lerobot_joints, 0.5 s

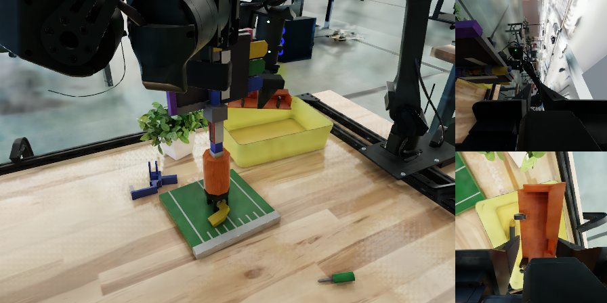R joints -45 97 72 -58 -1 -26, 232 -225 117, 6 9 -99, 94 -33 3, 51. L joints -18 102 85 17 -68 -87, 6 -30 386, 76 -65 -1, -2 -4 100, 13. Camera -391 168 452, 75 -37 -55, -45 -89 0
{"right_j1.pos": -45.3, "right_j2.pos": 97.4, "right_j3.pos": 72.4, "right_j4.pos": -58.2, "right_j5.pos": -1.5, "right_j6.pos": -26.1, "right_grip.pos": 64, "left_j1.pos": -18.3, "left_j2.pos": 101.9, "left_j3.pos": 84.7, "left_j4.pos": 17.1, "left_j5.pos": -68.0, "left_j6.pos": -87.1, "left_grip.pos": 16}

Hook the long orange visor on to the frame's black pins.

{"right_j1.pos": -37.8, "right_j2.pos": 104.6, "right_j3.pos": 95.2, "right_j4.pos": -56.0, "right_j5.pos": -6.7, "right_j6.pos": -32.7, "right_grip.pos": 12, "left_j1.pos": -6.6, "left_j2.pos": 85.7, "left_j3.pos": 76.9, "left_j4.pos": 14.7, "left_j5.pos": -50.6, "left_j6.pos": -63.7, "left_grip.pos": 34}
